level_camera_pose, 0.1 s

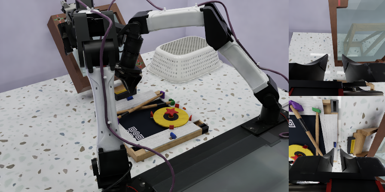R -60 577 1034, -30 94 -14, -55 -5 83, 22. L -260 455 1112, -52 52 67, 79 0 61, 51. Camera 654, 0 51 86, 100 0 0
R485644508470594486445495583022 L435614528448552567579500561051

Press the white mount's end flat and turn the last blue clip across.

R485644506472594481444500583022 L435613528448552568579500561052
